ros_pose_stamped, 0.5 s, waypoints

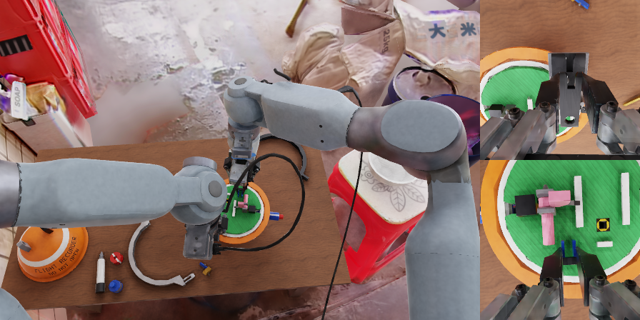R 473 2 560, -28 6 -96, 18 98 1, 13. L 349 86 607, 11 0 -99, 12 99 1, 19. Camera 103 31 1381, 50 -4 -87, -8 -100 0
right_pose: {position: {x: 0.4729, y: 0.0018, z: 0.5604}, orientation: {x: -0.090, y: -0.985, z: -0.018, w: 0.144}}
right_gripper: {position: 0.0129}
left_pose: {position: {x: 0.3491, y: 0.0859, z: 0.6066}, orientation: {x: 0.062, y: 0.997, z: 0.002, w: 0.054}}
left_gripper: {position: 0.0188}

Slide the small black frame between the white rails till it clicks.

right_pose: {position: {x: 0.4729, y: 0.0018, z: 0.5604}, orientation: {x: -0.089, y: -0.985, z: -0.018, w: 0.143}}
right_gripper: {position: 0.0000}
left_pose: {position: {x: 0.3418, y: 0.0654, z: 0.5980}, orientation: {x: 0.086, y: 0.995, z: 0.001, w: 0.054}}
left_gripper: {position: 0.0000}
